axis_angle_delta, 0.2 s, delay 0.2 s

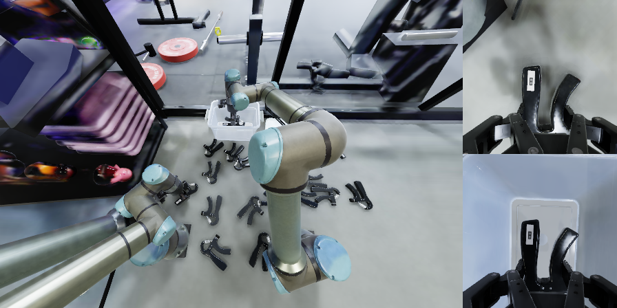R 682 37 101, 0 0 -100, 100 -1 0, 58. L 223 301 17, 0 -1 -100, 71 70 0, 59. Camera 78 5 763, 48 5 -88, 5 -100 -3

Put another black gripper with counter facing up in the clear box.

right position: 0.0 0.0 -6.4; rotation: -0.10 0.98 0.16 0.1; gripper: 1.9
left position: 0.0 0.0 0.0; gripper: 1.9
